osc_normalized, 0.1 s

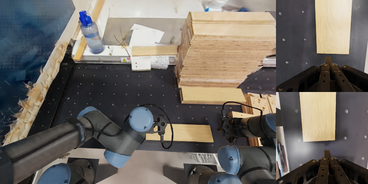R 245 -414 62, 16 4 -99, 99 1 16, 0. L 241 -10 62, 15 -5 -99, -99 -1 -15, 0. Camera 78 4 742, 48 4 -87, 5 -100 -1

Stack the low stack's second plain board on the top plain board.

[0.015, -0.020, 0.026, 0.000, 0.000, 0.000, 1.00, 0.017, -0.015, 0.027, 0.000, 0.000, 0.000, 1.00]
